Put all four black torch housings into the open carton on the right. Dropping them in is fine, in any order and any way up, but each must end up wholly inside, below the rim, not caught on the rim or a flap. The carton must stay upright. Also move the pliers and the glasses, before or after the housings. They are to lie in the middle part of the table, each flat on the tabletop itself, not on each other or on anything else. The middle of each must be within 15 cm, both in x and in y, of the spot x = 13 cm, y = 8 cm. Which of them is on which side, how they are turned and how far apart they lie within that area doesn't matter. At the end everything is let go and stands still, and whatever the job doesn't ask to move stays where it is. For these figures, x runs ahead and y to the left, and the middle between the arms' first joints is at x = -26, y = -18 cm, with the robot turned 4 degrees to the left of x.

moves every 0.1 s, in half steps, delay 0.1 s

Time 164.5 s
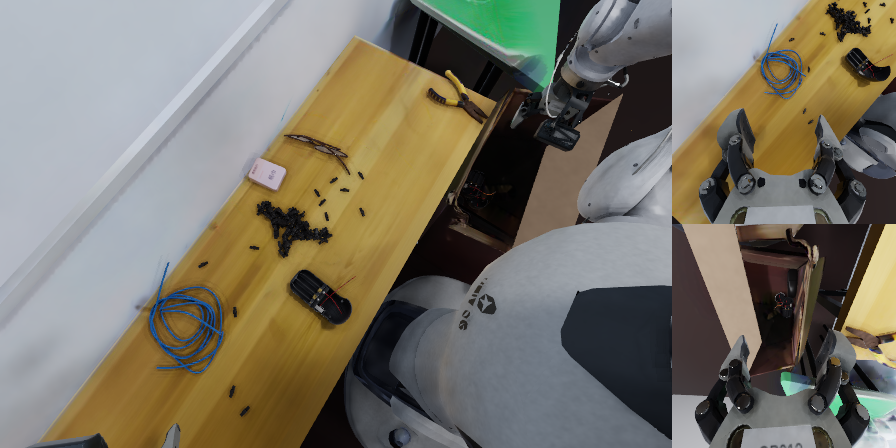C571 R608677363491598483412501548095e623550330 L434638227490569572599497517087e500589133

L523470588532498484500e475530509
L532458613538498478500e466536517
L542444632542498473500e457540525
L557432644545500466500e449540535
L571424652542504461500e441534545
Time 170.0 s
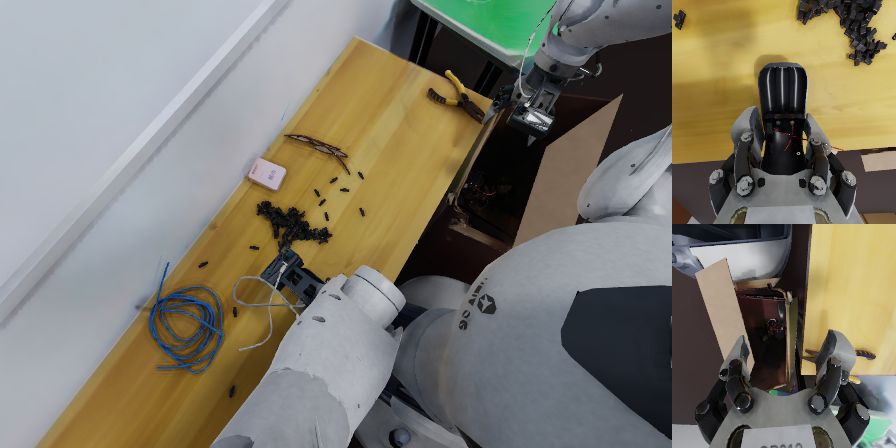C571 R583666356479591465415501553095e619549331 L491674274474594521562500578056e487554219

R405460478481504512500 L509428556516552514490
R406460479483502514500 L519466559519558514490
R406460479483502514500e454496513 L517490560519558514490
R406460479481504512500e443494511 L519504556518560510490
R409464480483504511500 L518502557519560507490
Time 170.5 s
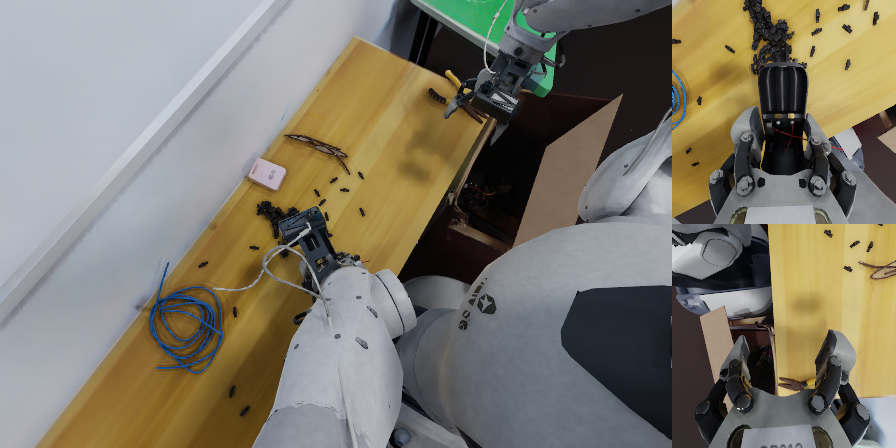C571 R558655350466580451418500557095e612549334 L495665291482585550594499535056e491548215

R408464478483504514500 L514498560519558504490
R408462478483502514500e446500508 L517492563518558503490
R408460478483502514500e436498503 L516486566520558502490
R409464480483504511500 L516482570521558499490
R409472473485504510500 L517478572520558494490
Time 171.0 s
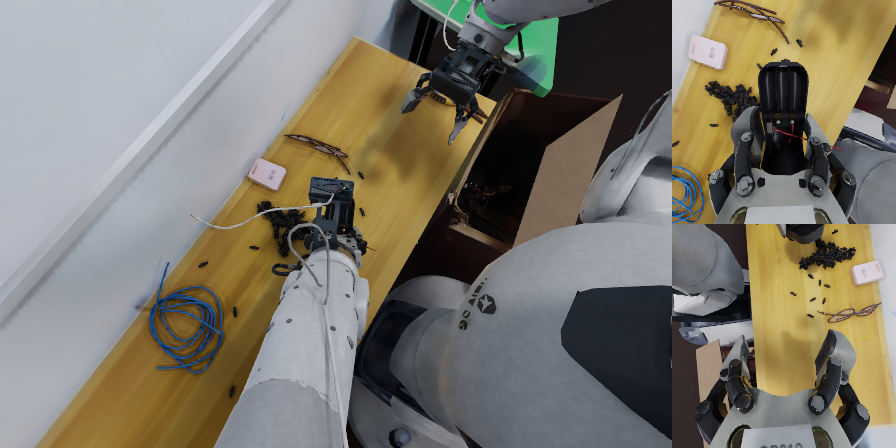C571 R534644344454566440421501561095e600549336 L502662307515573566598499479056e489552220

R410480467486502511500 L517472575520560494490
R422498460489500509500 L511474566517550494490
R430514457492502505500e430504490 L510476560513540494490
R446526456e430502483 L509482544508528495490
R463534457 L506486532507518496490
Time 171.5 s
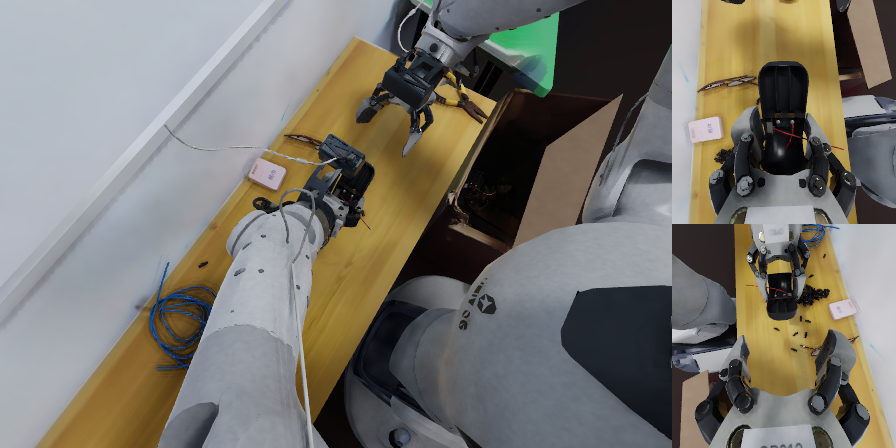C571 R514643334448556436423500563095e587551336 L506656322547563562580499440056e485560226

R476530466 L502496515503508498490
R479526471 L500500507
R483522477
R488518481
R496510490
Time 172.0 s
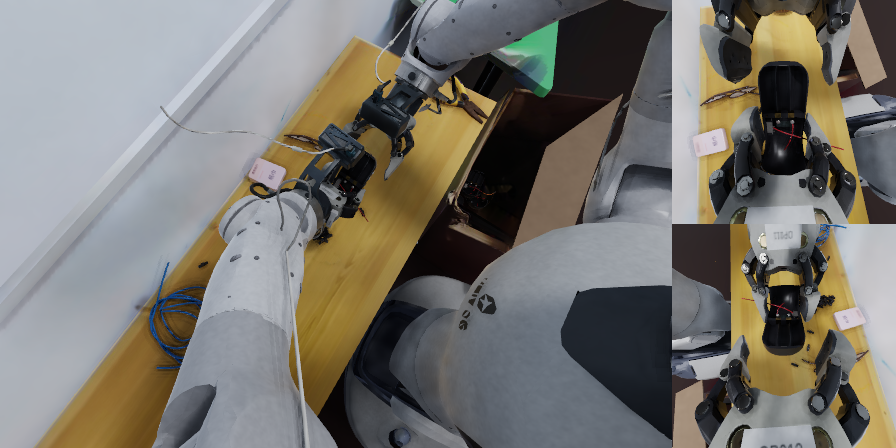C571 R509649328448557436422501563095e579552334 L506655324550562561578499437056e484563228

R501506497
hold
hold
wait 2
R498500501501500502460
R497496499501500502460
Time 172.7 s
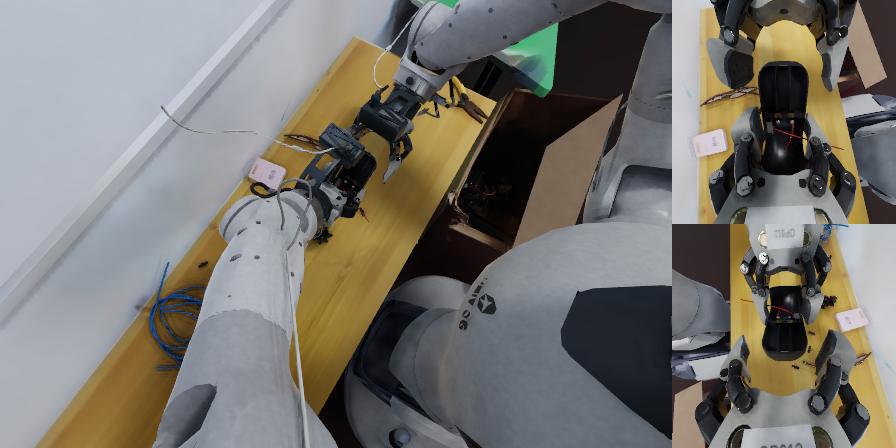C571 R509649327448557436422500563085e579552334 L506655324550562561578499437056e484563228

R499496498500500500460
R499498498500500500460
R499498498500500500460
R500498500500500500460
R500498500498500501460 L500500500500500500532
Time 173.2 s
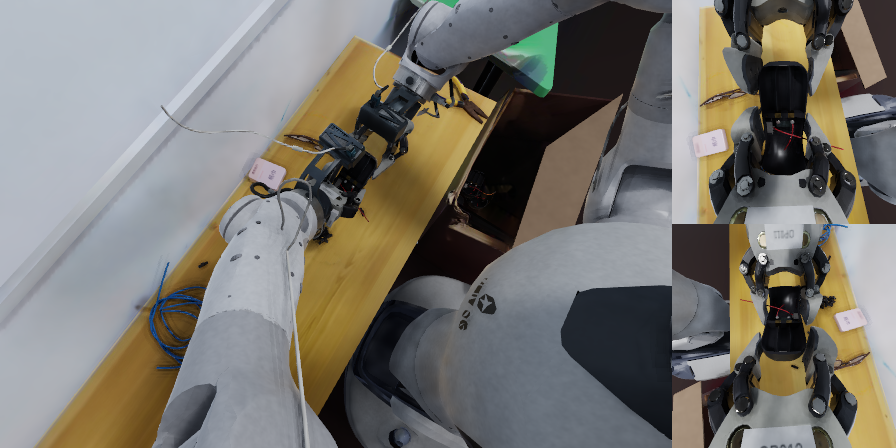C571 R509649327448557436422500563057e579552334 L507655324550562561578499437056e484563228

L499498498500500500532
R510496512 L491488489500500500528
R522496527 L482478479500500500509
R544494550503500498490 L464462459
R563492564505500497490 L453450442500498500500
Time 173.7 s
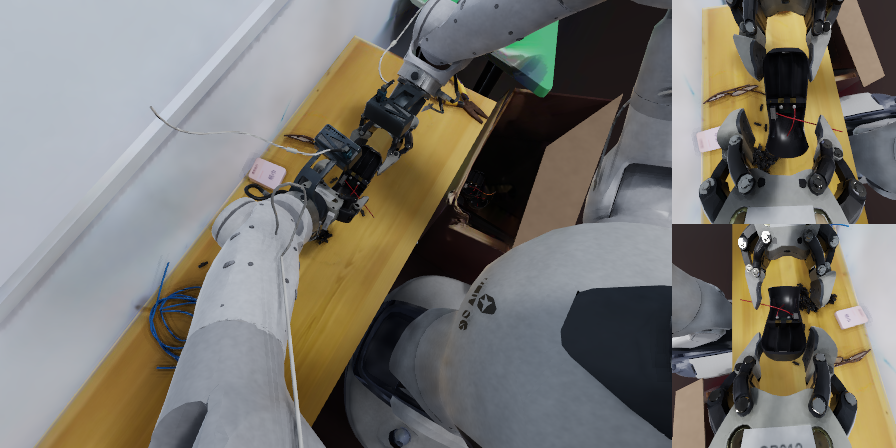C571 R514649331450558435421501561057e583551335 L503651320551562560577499437087e484560222

R590498571513500491490 L434450419499488503500
R614506567520500487490 L425458401498482501500
R627514550524500482490 L419474388497474502500
R631520538529498479490e534468452 L417486385497470502500
R634522531533496477490e526466443 L419494384496470500500
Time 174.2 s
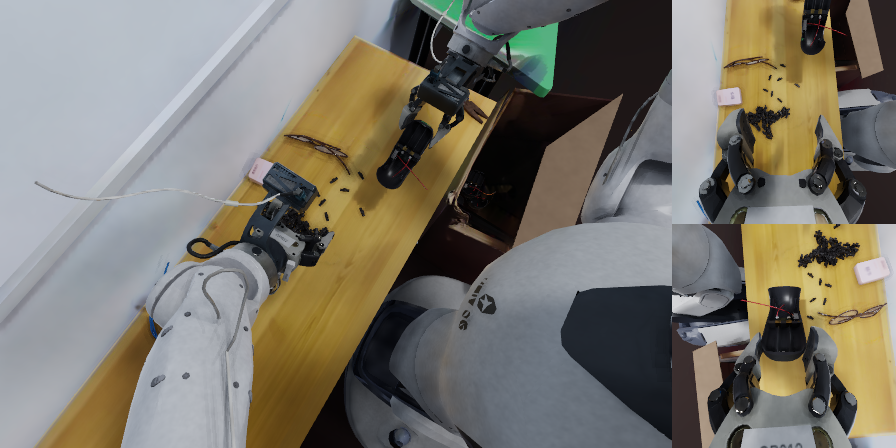C571 R542652345461575446419501559057e595547332 L485642296538564567587500450087e484551199

R636524532533498477490 L417494385496468500500
R636522532533496477490 L419492384496468500500
R636520532533496477490 L419492384497468502500
R635518533534496478490 L419492384496468500500
R635516533535494477490 L420492385496468500500
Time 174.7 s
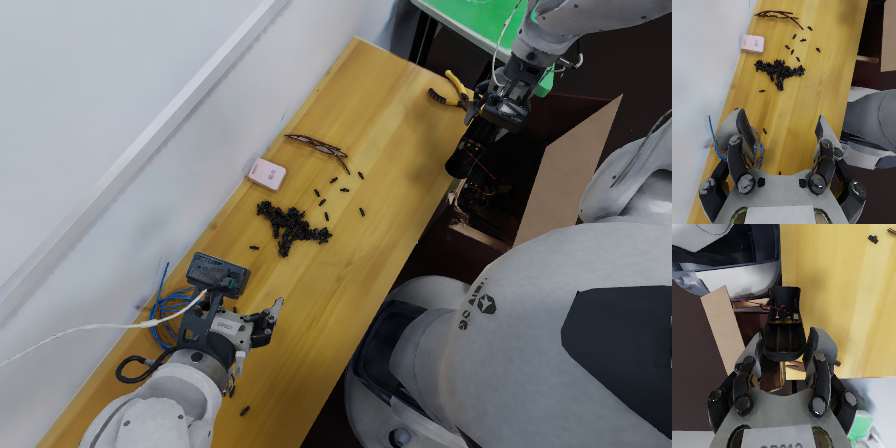C571 R577658354482594471416501555057e601541319 L464641267518567572597499476087e490549174

R633518534535492477490 L417492385496468500500
R631522535535492480490 L417492385497468499500
R617550534528494484490 L414492384497468499500e534510442
R605576535521498489490 L416492383496468500500
R574588524510500494490 L427494400496472500500
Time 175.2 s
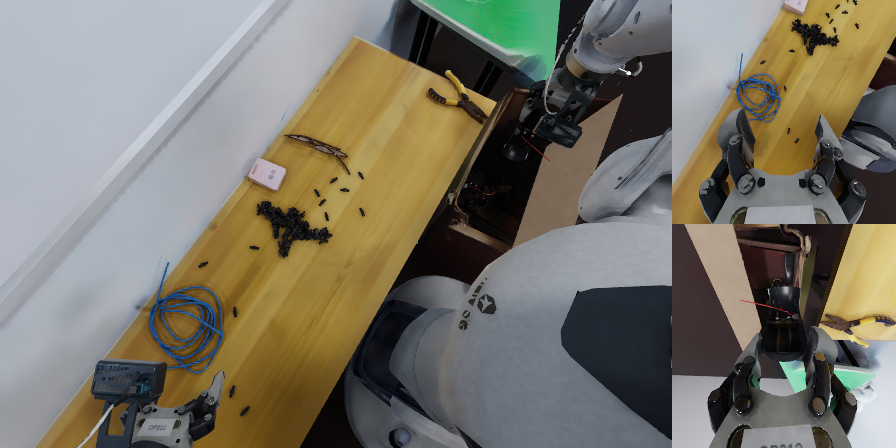C571 R608668364500600500412500548057e606541317 L443639238498570572600499503087e498550159

R550584515 L439494416497478499500
R528562511 L459496443499484498500
R520542509 L472498461500488500500
R510520505 L488500481
R506508501 L497500492
